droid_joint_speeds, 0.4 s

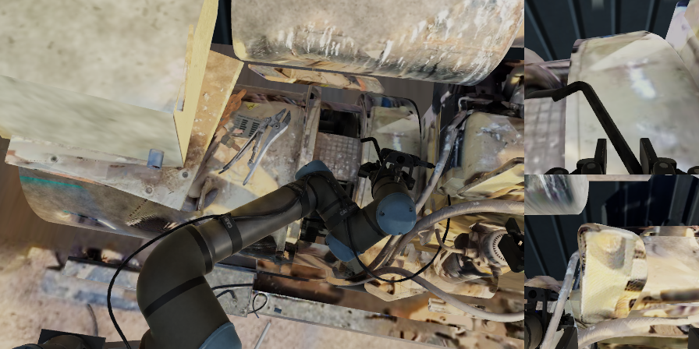R joints -57 -35 -133 -50 64 19, 379 -483 1336, 85 0 -53, 0 -100 1, 88. L joints -140 -147 -55 -36 116 -34, 588 -301 1008, 65 -11 -75, -16 -99 0, 32. Camera 146 -41 2064, 34 4 -94, 13 -99 0

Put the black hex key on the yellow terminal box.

[0.00, 0.00, 0.00, 0.00, 0.00, 0.00, 0.00, -0.02, 0.04, -0.17, 0.23, 0.11, 0.03, 0.69]
